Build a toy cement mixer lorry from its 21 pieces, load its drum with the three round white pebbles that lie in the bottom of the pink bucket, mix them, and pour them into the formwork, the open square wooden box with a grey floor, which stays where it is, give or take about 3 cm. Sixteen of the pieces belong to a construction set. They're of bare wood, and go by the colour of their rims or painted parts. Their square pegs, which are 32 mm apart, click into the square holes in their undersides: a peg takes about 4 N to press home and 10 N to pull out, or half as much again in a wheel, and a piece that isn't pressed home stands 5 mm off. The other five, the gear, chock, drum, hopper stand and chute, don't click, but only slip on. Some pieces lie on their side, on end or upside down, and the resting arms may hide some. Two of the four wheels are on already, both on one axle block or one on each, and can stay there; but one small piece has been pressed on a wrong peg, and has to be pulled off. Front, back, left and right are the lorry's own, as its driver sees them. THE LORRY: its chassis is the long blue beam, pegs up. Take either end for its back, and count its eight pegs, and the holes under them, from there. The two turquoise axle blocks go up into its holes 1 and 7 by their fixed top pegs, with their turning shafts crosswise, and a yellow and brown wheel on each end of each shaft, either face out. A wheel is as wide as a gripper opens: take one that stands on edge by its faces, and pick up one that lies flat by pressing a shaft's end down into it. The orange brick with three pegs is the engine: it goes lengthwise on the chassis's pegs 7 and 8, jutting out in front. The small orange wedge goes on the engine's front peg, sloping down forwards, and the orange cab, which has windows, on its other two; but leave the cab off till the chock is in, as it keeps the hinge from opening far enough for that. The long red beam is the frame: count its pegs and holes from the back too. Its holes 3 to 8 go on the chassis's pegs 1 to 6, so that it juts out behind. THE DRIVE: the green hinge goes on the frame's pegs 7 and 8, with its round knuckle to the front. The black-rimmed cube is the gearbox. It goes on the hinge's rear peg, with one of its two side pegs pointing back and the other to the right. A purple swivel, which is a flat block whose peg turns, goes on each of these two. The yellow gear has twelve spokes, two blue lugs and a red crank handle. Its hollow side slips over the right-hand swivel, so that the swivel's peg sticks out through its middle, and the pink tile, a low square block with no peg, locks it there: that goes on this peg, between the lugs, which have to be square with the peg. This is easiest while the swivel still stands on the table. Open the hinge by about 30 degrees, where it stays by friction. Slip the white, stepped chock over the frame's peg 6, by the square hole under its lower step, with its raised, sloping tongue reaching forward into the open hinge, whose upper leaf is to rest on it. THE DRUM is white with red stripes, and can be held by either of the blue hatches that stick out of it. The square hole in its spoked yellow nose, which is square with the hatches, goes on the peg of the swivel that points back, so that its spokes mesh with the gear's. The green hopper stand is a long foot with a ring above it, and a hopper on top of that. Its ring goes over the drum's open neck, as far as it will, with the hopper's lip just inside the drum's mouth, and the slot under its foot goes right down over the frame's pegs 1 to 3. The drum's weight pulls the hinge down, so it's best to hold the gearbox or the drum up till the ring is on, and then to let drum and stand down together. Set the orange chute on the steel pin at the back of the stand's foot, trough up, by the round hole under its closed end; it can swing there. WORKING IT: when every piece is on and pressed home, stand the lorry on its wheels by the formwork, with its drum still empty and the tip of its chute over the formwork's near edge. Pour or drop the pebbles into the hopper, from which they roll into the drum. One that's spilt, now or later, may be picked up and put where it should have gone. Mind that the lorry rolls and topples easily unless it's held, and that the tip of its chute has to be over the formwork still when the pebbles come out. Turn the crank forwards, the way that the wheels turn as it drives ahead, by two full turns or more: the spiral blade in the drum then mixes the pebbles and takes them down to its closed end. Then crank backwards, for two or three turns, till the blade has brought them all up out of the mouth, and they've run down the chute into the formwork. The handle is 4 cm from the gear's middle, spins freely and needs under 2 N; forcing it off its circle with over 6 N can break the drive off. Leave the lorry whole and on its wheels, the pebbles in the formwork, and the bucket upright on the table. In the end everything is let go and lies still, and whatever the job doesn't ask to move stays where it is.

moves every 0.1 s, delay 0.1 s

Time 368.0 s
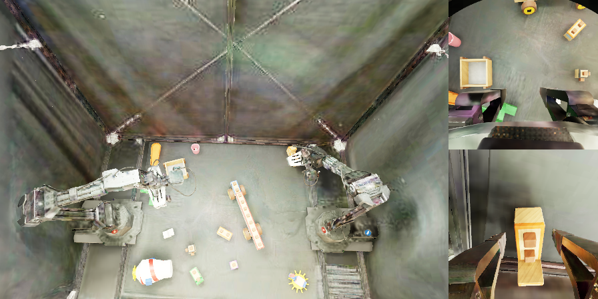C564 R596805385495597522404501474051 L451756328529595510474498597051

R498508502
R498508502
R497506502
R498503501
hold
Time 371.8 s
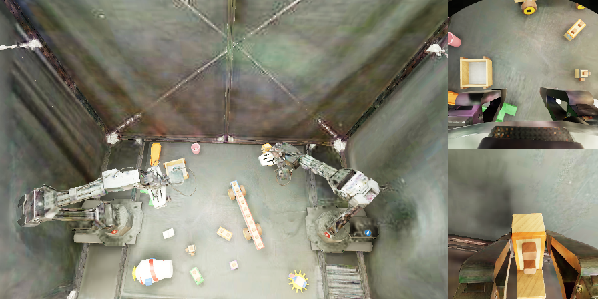C564 R557792379495598520405501468031 L451756328529595510474498597051

R471492493
R469491492501499500490
R462490488
R471492492
R473492491502499501490
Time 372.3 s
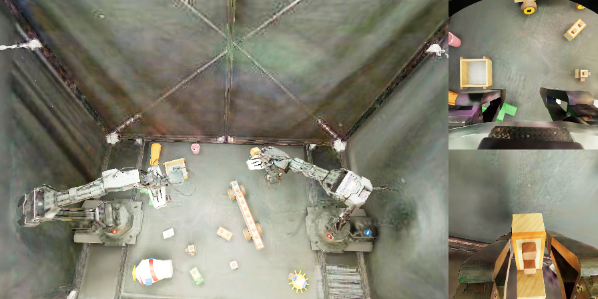C564 R544789372495598520406502466031 L451756328529595510474498597051

R471491488
R464489484
R472492488
R474492487502499501490
R473490485
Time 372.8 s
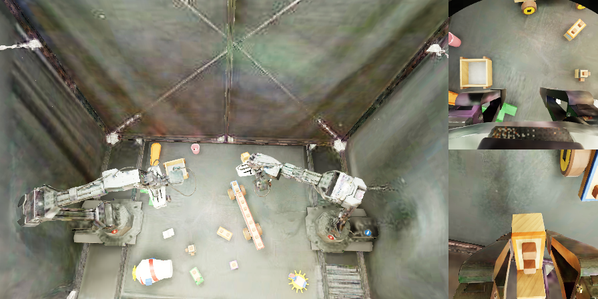C564 R535787366495598521406503465031 L451756328529595510474498597051

R467489479
R474491485
R475492485502499502490
R476492484
R475492481
